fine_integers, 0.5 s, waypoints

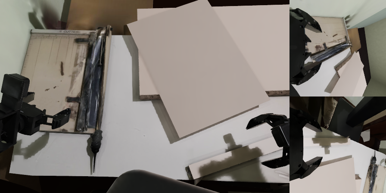R 282 -291 77, -13 42 -90, 94 33 2, 74. L 377 315 145, 60 -23 -76, -36 -93 0, 82. Camera 145 35 838, 35 2 -94, 5 -100 0
28228,-29100,7656,-15865,-22460,-3902,7423,37737,31483,14519,27921,-5169,10247,8240

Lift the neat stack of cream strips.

27533,-30653,7521,-15777,-22708,-3559,7403,37752,31488,14539,27926,-5171,10242,8240
